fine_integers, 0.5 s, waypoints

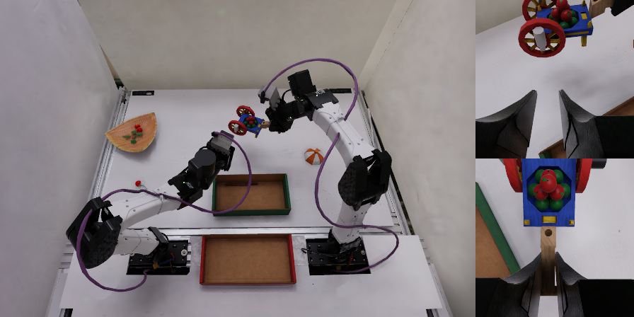R 393 -90 190, 28 64 -72, 92 -40 0, 14. L 313 64 177, 89 -41 -18, -44 -89 -11, 30. Camera -181 18 937, 51 1 -86, 0 -100 -1
39320,-9032,19005,-21611,-14109,-8813,1400,31291,6388,17710,21820,-6105,18653,3049

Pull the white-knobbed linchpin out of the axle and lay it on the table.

39111,-9036,19105,-21595,-14043,-8737,0,34503,5191,21774,19384,-3625,20146,3092
